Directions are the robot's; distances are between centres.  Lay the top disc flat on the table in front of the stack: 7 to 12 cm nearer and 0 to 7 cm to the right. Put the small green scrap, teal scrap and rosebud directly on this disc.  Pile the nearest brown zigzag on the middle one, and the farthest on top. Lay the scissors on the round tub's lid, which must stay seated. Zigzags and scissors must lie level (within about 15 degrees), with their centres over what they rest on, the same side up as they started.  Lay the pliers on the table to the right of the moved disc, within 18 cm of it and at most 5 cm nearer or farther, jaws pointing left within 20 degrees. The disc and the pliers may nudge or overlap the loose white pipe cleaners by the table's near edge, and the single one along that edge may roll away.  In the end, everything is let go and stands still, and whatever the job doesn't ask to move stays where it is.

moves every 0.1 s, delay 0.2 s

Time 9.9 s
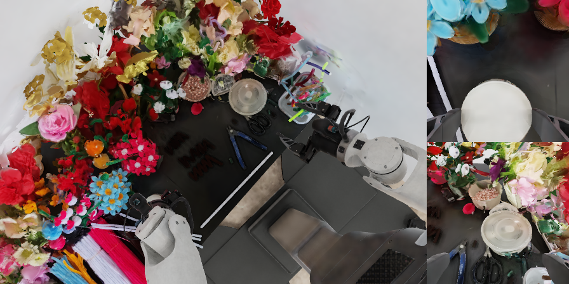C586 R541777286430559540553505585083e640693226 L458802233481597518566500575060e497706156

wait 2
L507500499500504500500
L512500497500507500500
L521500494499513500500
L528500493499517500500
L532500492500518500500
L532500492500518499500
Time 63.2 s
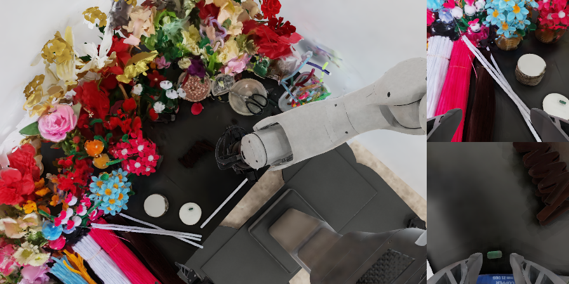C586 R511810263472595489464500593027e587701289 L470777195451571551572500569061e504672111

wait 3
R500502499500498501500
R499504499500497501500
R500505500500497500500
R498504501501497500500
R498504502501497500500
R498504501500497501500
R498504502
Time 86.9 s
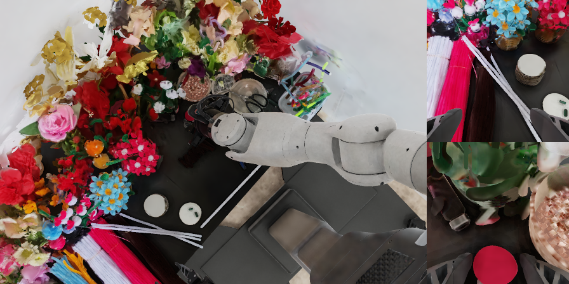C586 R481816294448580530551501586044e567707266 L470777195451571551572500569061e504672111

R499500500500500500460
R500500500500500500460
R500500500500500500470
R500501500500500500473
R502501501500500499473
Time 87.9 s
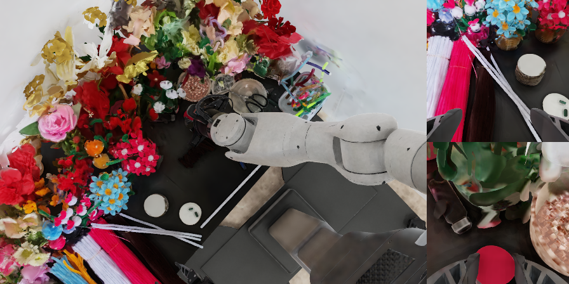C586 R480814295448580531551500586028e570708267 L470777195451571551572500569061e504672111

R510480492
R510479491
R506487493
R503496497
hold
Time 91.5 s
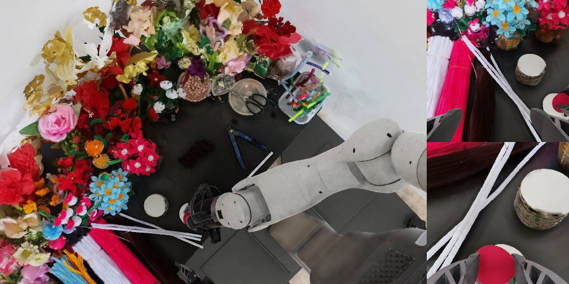C586 R481809224443580481468500595028e575710263 L470777195451571551572500569061e504672111

R500509498
R499507498
R499505498
R499505499
R499503499
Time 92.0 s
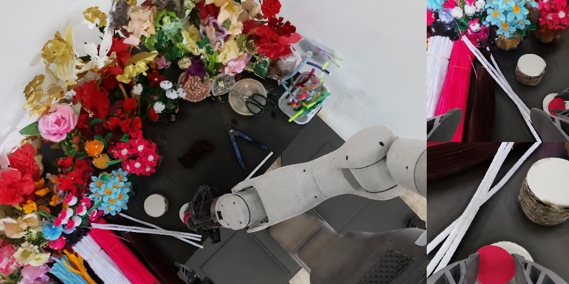C586 R481813224444580481468500595028e572710260 L470777195451571551572500569061e504672111

R499502499
R498503498
R498503498
R499500499500499500519
R499499500500499500519
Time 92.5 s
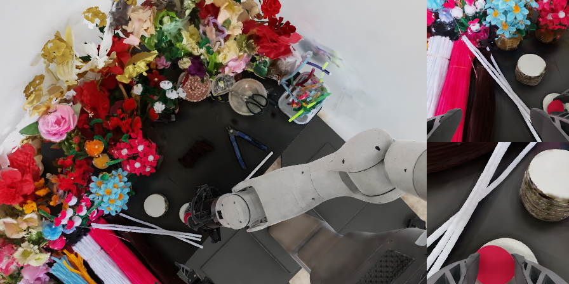C586 R481815224444580481468500595028e571710258 L470777195451571551572500569061e504672111

R498499500501499500516
hold
R498499500
hold
hold
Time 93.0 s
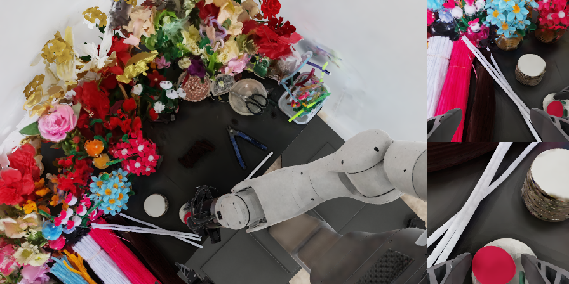C586 R481815224444581481467500594046e571710259 L470777195451571551572500569061e504672111

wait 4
R501490498
R501479497
R505475502498503500511
R510475508498507499511
R515486517498513497507
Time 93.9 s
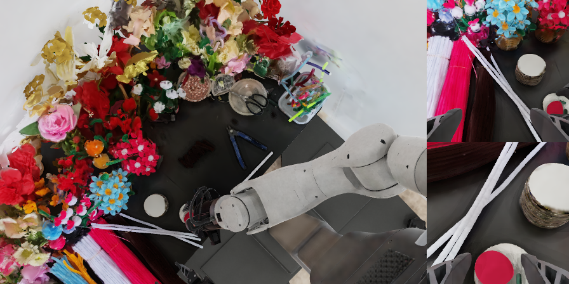C586 R481809223444581481467499595048e574711261 L470777195451571551572500569061e504672111

R516494519497516496500
R520501524497517494500
R521502526498518494500
R521501527498518494500
R522501525497518494500
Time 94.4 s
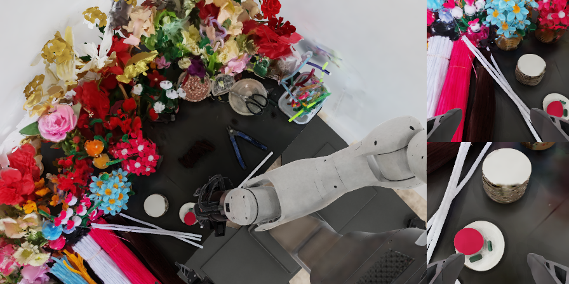C586 R489804235447585495495503600057e586712264 L470777195451571551572500569061e504672111

R521501527498518495500
R522502526498517495500
R522502527497517494500e518502487
R522501528498518494500e516502485
R521501526498519495500
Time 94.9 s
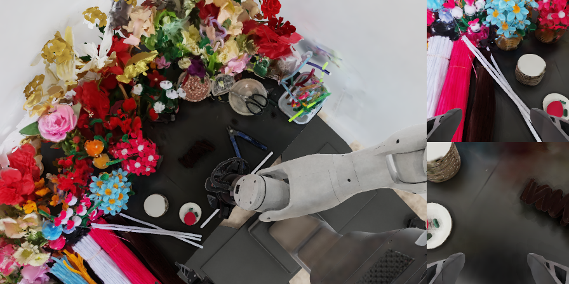C586 R499805249456590507525505597057e595713261 L470777195451571551572500569061e504672111

R520501524497518495500
R520501526497518495500
R520500526498518495500
R521501525498517494500
R518501522498516495500
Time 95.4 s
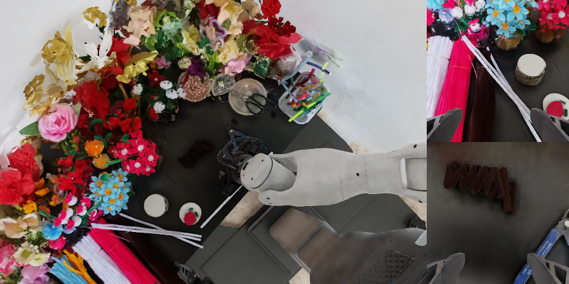C586 R509805263469594516555504583057e600714256 L470777195451571551572500569061e504672111

R512501516499511497500
R510502512498510497500
R510502511498511497500
R509502510499510497500
R506506506499505498500
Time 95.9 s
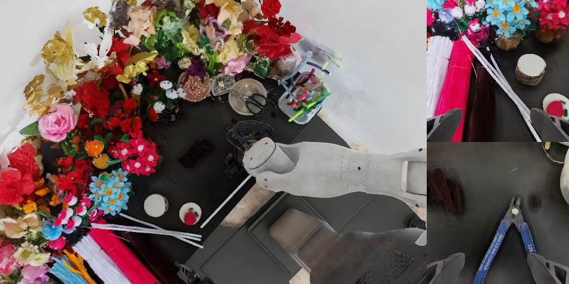C586 R515805272479596520572501570057e600714253 L470777195451571551572500569061e504672111

R503508504
R501508504
R501506504
R501505504
R501505504
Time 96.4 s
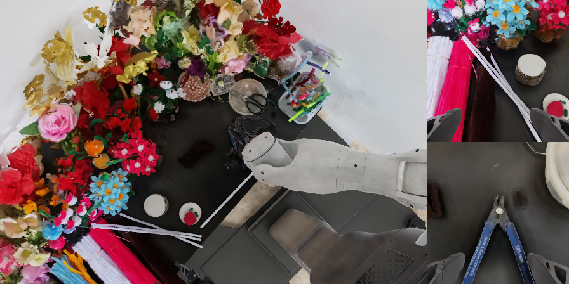C586 R516808274482596520575501566057e598714252 L470777195451571551572500569061e504672111

R501505504
R501505504
R501503503
R501502502
R501501502
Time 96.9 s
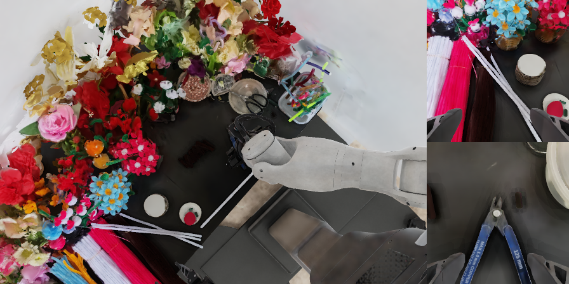C586 R516810275482596520575501566057e597714253 L470777195451571551572500569061e504672111

R501500502
hold
hold
hold
hold
hold
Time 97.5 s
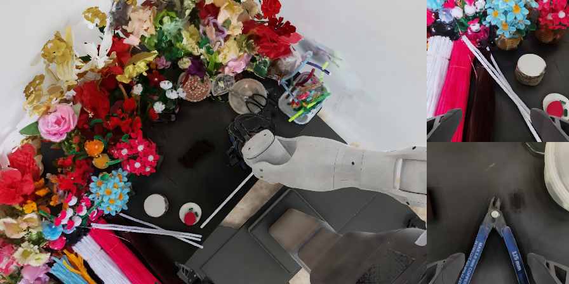C586 R516810275482596520575500566057e597714254 L470777195451571551572500569061e504672111

hold
R500502500
R499504501
R499506502
R498504501
R497503500
R497503500
R497504501501499500500
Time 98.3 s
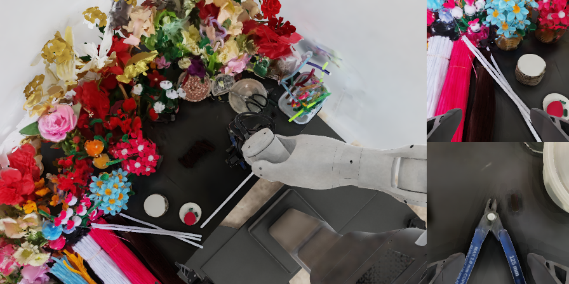C586 R516812276482596520575500566057e596714254 L470777195451571551572500569061e504672111

R497504500
R497504499
R498504500
R498505500
R498503499
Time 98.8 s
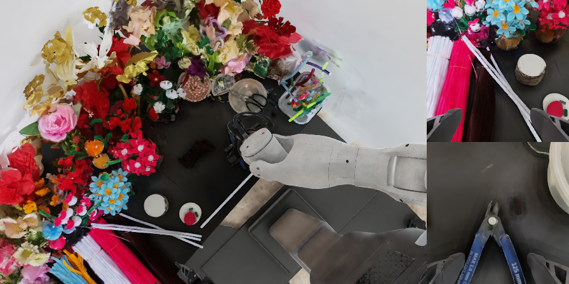C586 R515814277482596520575500566057e594714255 L470777195451571551572500569061e504672111

R498502498
R498503499
R499503499
R499502499
R499500498
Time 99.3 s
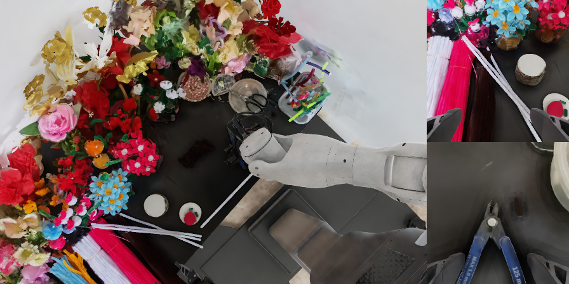C586 R515816277482596521575500566057e593714255 L470777195451571551572500569061e504672111

R498500498
R498500498
hold
hold
hold
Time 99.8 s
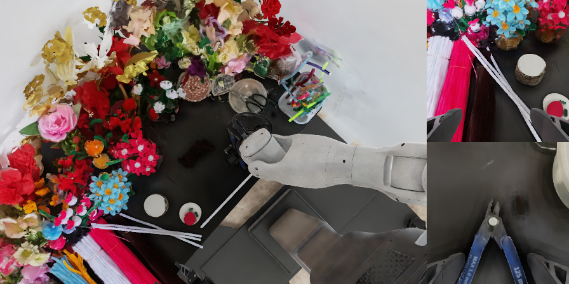C586 R515816277482596520575500567057e593714255 L470777195451571551572500569061e504672111

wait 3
R500500500500500500460
R500500500500500500460
R500500500500500500460
R500500500500500500472
R500500500500500500472
